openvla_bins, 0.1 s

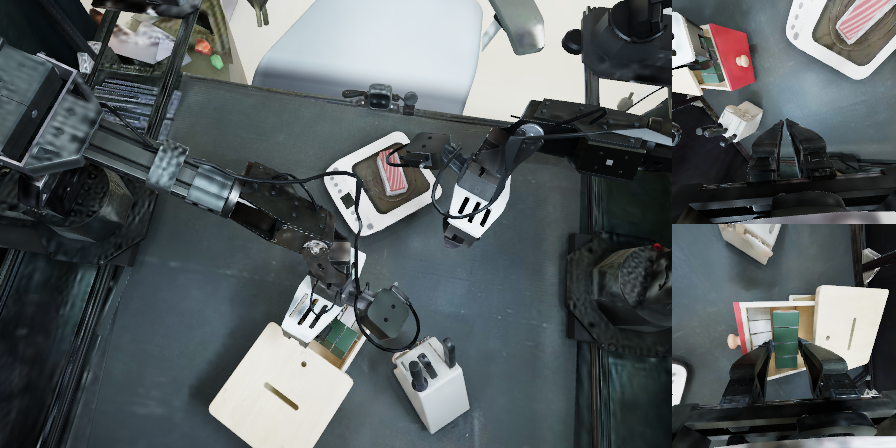R -15 152 633, 4 65 75, -53 66 -54, 37. L 171 25 618, -20 57 80, 50 -64 58, 0. Camera 745, 0 -30 -96

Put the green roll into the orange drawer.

128 128 128 128 128 128 100 128 128 128 128 128 128 0
